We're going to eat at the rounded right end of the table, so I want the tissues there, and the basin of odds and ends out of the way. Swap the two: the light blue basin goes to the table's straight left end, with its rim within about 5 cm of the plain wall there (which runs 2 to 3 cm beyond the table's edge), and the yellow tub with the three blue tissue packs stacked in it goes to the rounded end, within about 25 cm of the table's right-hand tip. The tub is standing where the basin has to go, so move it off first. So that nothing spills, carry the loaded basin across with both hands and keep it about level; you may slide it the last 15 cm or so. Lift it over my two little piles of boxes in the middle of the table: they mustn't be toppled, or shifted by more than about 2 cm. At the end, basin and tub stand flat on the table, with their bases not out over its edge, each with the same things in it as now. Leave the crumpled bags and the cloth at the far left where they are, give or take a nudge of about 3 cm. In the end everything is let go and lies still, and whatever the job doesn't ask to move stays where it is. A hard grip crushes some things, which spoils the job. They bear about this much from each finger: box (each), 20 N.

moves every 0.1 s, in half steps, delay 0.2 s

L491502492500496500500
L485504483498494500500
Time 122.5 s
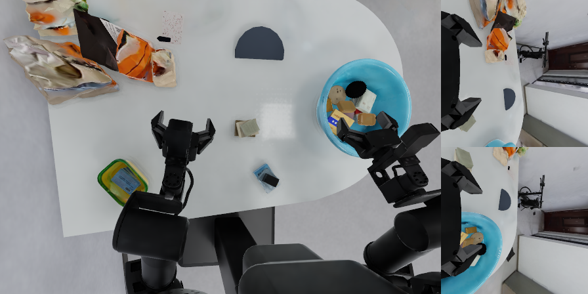C597 R607651269486556581599502516107e622647154 L497656268513560579599498485107e481647152

L468508465496486499492
L457510450496480499492
L450514443494478499485e503464427
L450516443494478499489e496458428
L448514446493478503493
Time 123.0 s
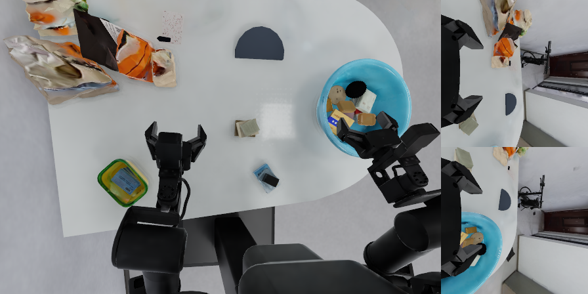C597 R607651269486556581599502516107e622647154 L490658259504562579600496498097e485643142

L454514444494480501489
L452512445494478499491e511450435
L454516446494480499494e502448441
L450514445494480501490
L451518441492478498491
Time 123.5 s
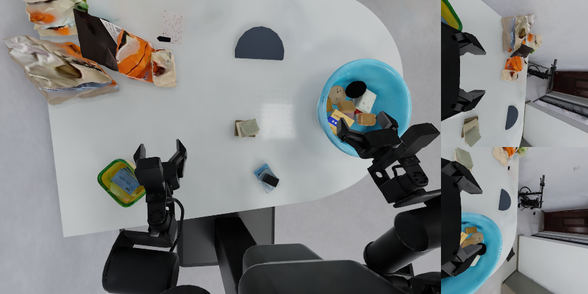C597 R607651269486556581599502516107e622647154 L478661247489564576599497517081e487632126

L456512446494480499493e506444452
L452514443494480501489e490434451
L451518441492478500491
L452518443492480500494
L452514443494480499489e489434465
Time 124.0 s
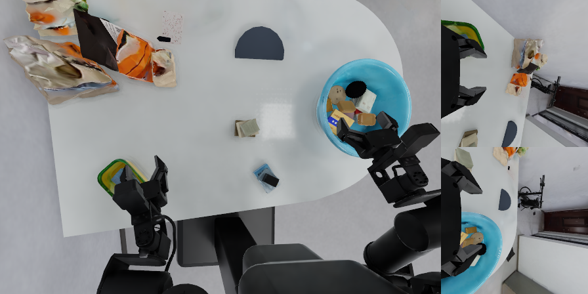C597 R607651269486556581599502516107e622647154 L466664233476568569594497535065e489618114

L451516441494478499490e486430467
L455518442492480500494
L455516442492480500490
L452514443494480501491e490444482
L456514446494482501493e487448485
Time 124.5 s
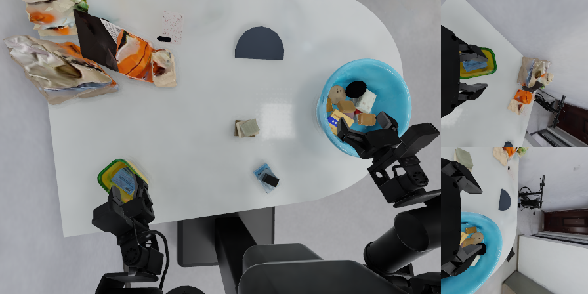C597 R607651269486556581599502516107e622647154 L454667220465571561585497552052e489605107

L475510464494488499500
L479508473496490499490
L477506475498490500491e478466496
L477506473498490500494e466458495
L485510474496494499500
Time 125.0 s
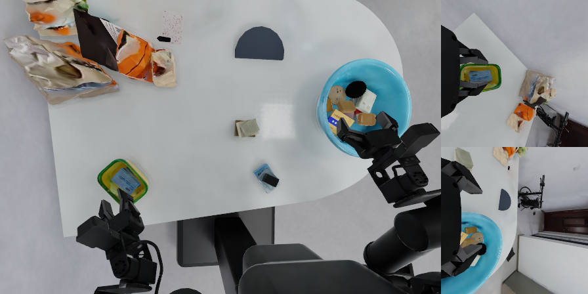C597 R607651269486556581599502516107e622647154 L446669211458573554578499562038e487596105

L488508479496494499500
L489504485e469472500
L488502487498496500500e457466501
L495508485496496499500
L495506487
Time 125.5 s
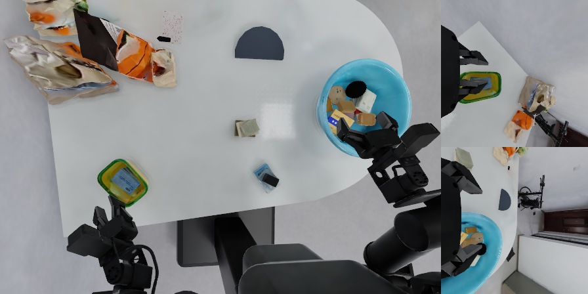C597 R607651269486556581599502516107e622647154 L443670207456574551575499566037e481589104

L492504488500496500500e466472505
L494502491e453466509
L502506492
L501504494
L500502498
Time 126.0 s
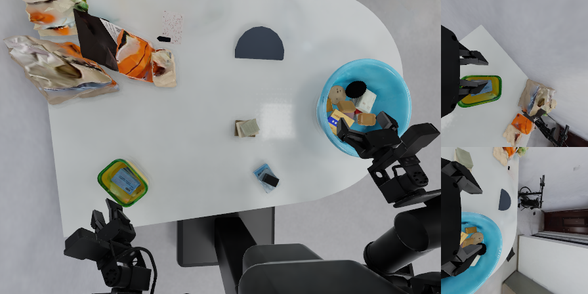C597 R607651269486556581599502516107e622647154 L441670205455574550574500567037e474584105

L500502498
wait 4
L497512505
L496522511
L493542523500502500500e450534523
L492558531e443548531
L494564527500504498500
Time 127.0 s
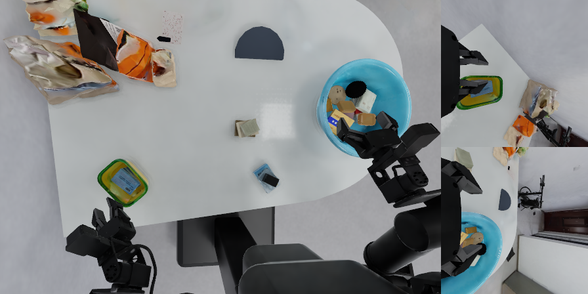C597 R607651269486556581599502516107e622647154 L440675207454574549574500568037e471588107

L494562521
L495554513
L498544510
L501522506500500500464
L501506504500500500464
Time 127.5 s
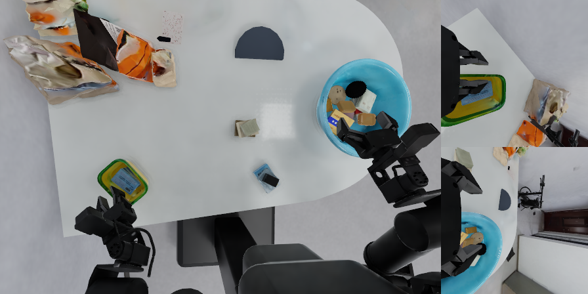C597 R607651269486556581599502516107e622647154 L438690211455574550575500567037e464599112

L501500504500502500477
L502500502500502500495
L502500502500500500495
L500500502500500500495
L500484500
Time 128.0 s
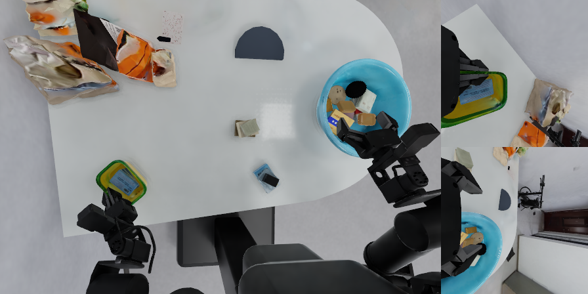C597 R607651269486556581599502516107e622647154 L439691211455574550575500566006e464599112

L500470500
L498446502
L498430500
L498452500
L498484500
hold
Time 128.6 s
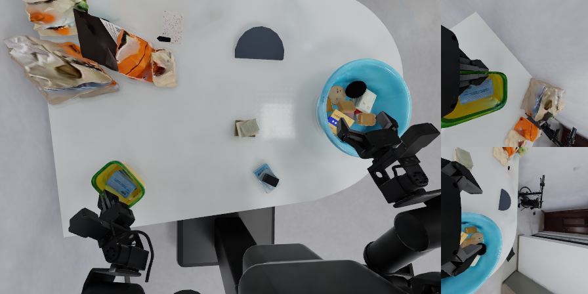C597 R607651269486556581599502516107e622647154 L439679211456574550575500566006e463594111

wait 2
L528476522500506500495
L558456545500512500495
L571446560502516500495
L571446560502514498495
L564452554502514498495
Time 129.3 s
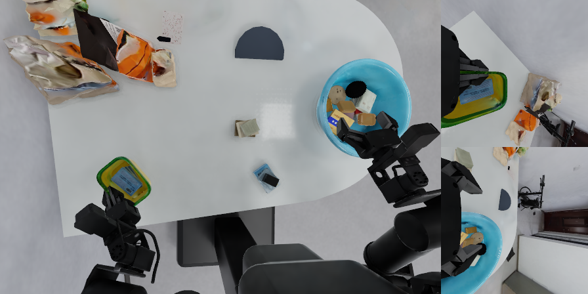C597 R607651269486556581599502516107e622647154 L447673218458575552579502562006e460594113

L557458549504512499495
L549466541502510498495
L553472541502512498495
L556474546502512500495
L553480541502510500495
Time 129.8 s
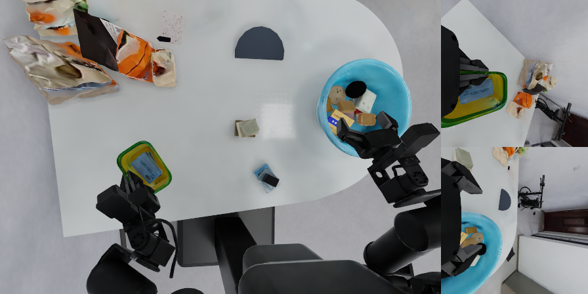C597 R607651269486556581599502516107e622647154 L461663228464575556584501554006e452602121

L554484546504512499495
L560490547502512498495
L556492544502512498495
L556496546502512498495
L558498547500512500495
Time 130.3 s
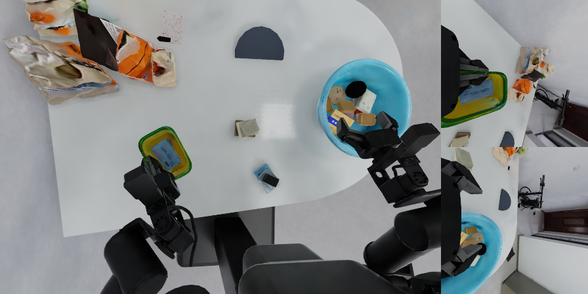C597 R607651269486556581599502516107e622647154 L475660239469574559589500546006e446615136

L558498547502512498495
L558496547502512498495e524564564
L558498547500512500495e533566566
L555496548502510498495
L556496546502510498495
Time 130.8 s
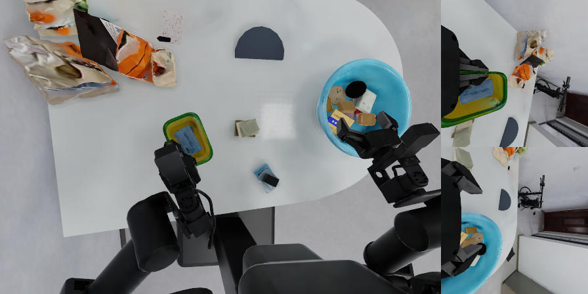C597 R607651269486556581599502516107e622647154 L489660249475575561593501536006e448630153

L560498547502512498495
L556498546502512498495
L554498544500510500495
L558498545500510500495e698586512
L552496543500506498495e685560522
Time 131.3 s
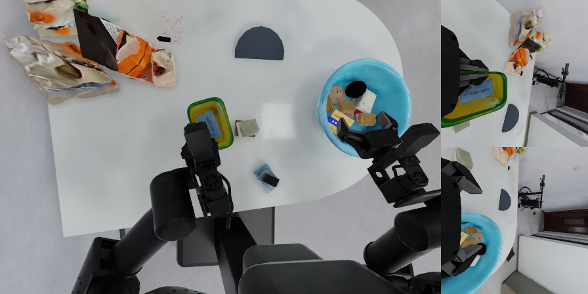C597 R607651269486556581599502516107e622647154 L503661260482574565597501526006e462643167

L552494545501506496495
L555496548500510498495
L554496544500510498495
L554496544500510498495
L558498545500512500495
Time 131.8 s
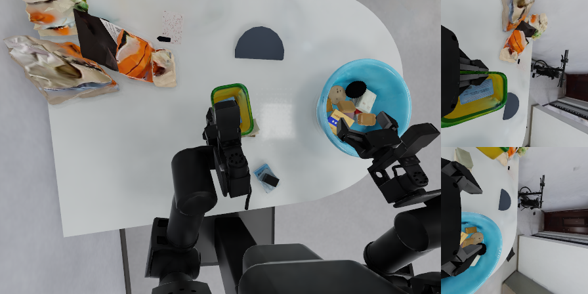C597 R607651269486556581599502516107e622647154 L517660271488575565598500518006e492653175

L557498542500512500495
L557496542502510500495e492494558
L560498545502512500495e483492562
L555498542500512500495
L555506542500512500495
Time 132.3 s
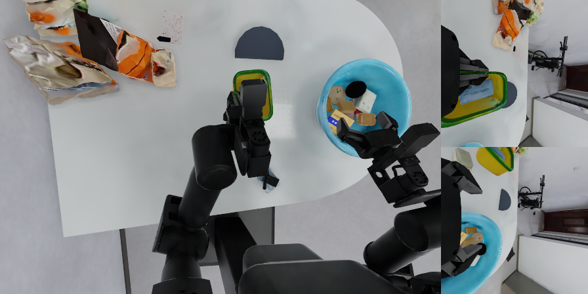C597 R607651269486556581599502516107e622647154 L531660281494574566600501509006e495652188

L557516542500512500495e485486554
L541514529500508500495e473488543
L528530522
L530552521502504500495
L520542512e477494514
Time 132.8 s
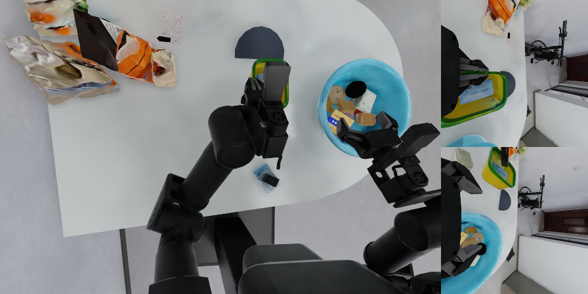C597 R607651269486556581599502516107e622647154 L543664290499574567600500502006e492650199

L509546504e469494510
L505556507
L506564501
L504540499
L503532496
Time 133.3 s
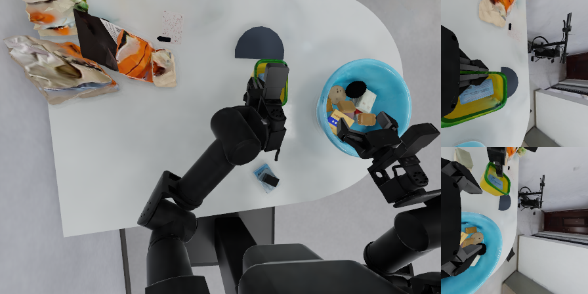C597 R607651269486556581599502516107e622647154 L546678293500574567600500500006e488649200

L502532500e478494508
L500536498e475494511
L500526502
L502520500
L500516502
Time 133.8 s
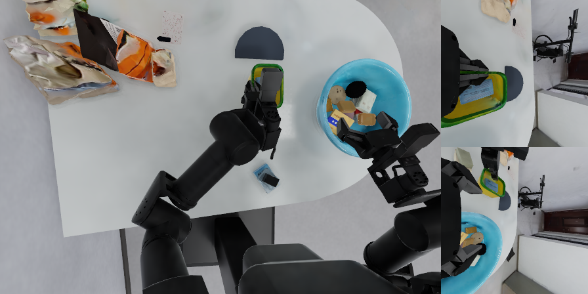C597 R607651269486556581599502516107e622647154 L546686292500574567600500500006e485649200

L500514500
L500514500e485494511
L502514498e483492513
L500512502
L500508502
